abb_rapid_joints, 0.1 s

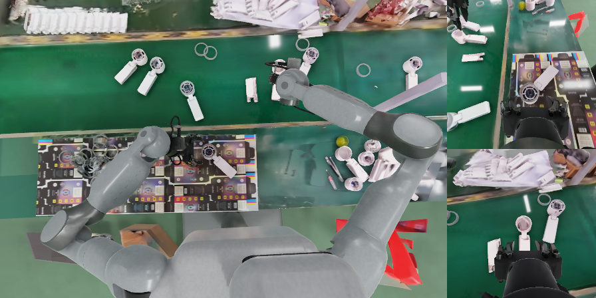R joints 23 51 -83 84 140 -14 51, 614 -207 97, 41 -7 -91, -16 -99 0, 59. L joints 38 -37 16 -109 3 31 63, 337 112 83, -1 -50 -87, -100 3 -1, 80. Camera 199 36 1237, 13 0 -99, -5 -100 0
T_ROB_R: MoveAbsJ [22.8,50.6,-82.5,84.2,139.5,-14.2,51.4], vmax, fine, tool0;
T_ROB_R: g_MoveTo 58.6;
T_ROB_L: MoveAbsJ [38.2,-36.9,16.4,-108.6,2.6,30.6,63.3], vmax, fine, tool0;
T_ROB_L: g_MoveTo 79.5;

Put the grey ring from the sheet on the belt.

T_ROB_R: g_MoveTo 59.5;
T_ROB_L: MoveAbsJ [40.7,-34.7,14.5,-109.3,0.8,30.7,61.1], vmax, fine, tool0;
T_ROB_L: g_MoveTo 79.8;
